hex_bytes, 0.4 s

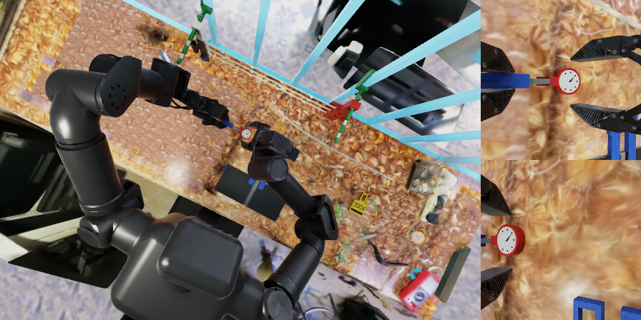R 33 963 86, -38 90 20, -46 0 -89, 66. L -63 967 137, 45 86 -23, -45 0 -89, 20. Camera 996, 0 100 -2, 100 0 0

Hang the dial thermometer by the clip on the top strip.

8037F78417FD7FB80A5BF800800800800800800FFF
